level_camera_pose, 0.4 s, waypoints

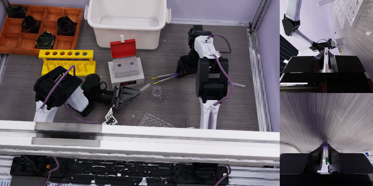R 180 1256 819, -10 99 2, 22 4 -97, 14. L -4 1186 682, 98 4 -17, 0 97 24, 11. Camera 1284, 0 87 50, 100 0 0
R545814455490599502522504403014 L499797421598504483500597524011

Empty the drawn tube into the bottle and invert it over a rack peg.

R546818452493600497520498402000 L499797420598505482500597524000
